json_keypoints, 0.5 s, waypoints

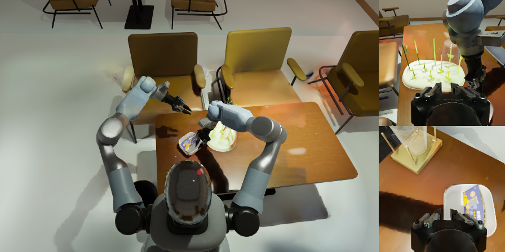R 469 -61 58, -26 31 -91, 77 64 1, 21. L 617 -14 219, -12 -78 -61, -99 15 0, 22. Camera -174 7 1234, 56 -1 -83, 0 -100 1
{"right": {"points": [499.8, -98.9, 168.1, 453.5, -74.5, 58.2, 484.6, -48.4, 58.4]}, "left": {"points": [631.2, 80.0, 292.3, 596.1, -10.6, 218.9, 637.3, -16.9, 218.8]}}

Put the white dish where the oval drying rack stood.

{"right": {"points": [492.6, -91.2, 144.8, 445.3, -67.8, 35.0, 478.0, -40.9, 34.8]}, "left": {"points": [631.0, 79.9, 292.1, 595.7, -10.7, 218.7, 637.2, -17.0, 218.6]}}
